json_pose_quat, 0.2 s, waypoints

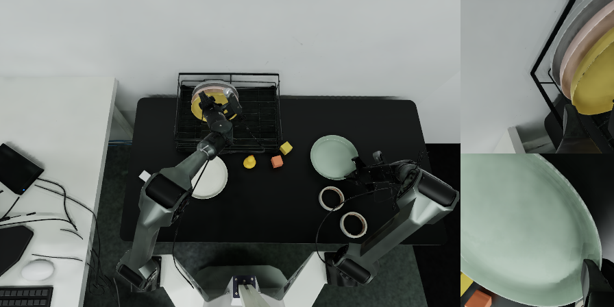R 306 -414 41, 19 37 -91, -85 -40 -35, 4. L 535 106 219, 78 26 -57, -45 -39 -80, 29. Camera 30 40 1094, 34 -1 -94, -3 -100 0
{"right": {"position": [0.306, -0.414, 0.041], "rotation": [0.214, -0.838, 0.502, 0.012], "gripper": 0.004}, "left": {"position": [0.535, 0.106, 0.219], "rotation": [0.343, -0.773, 0.431, -0.315], "gripper": 0.029}}

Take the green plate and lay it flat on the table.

{"right": {"position": [0.307, -0.413, 0.025], "rotation": [0.222, -0.838, 0.497, 0.013], "gripper": 0.000}, "left": {"position": [0.535, 0.105, 0.219], "rotation": [0.346, -0.773, 0.429, -0.315]}}
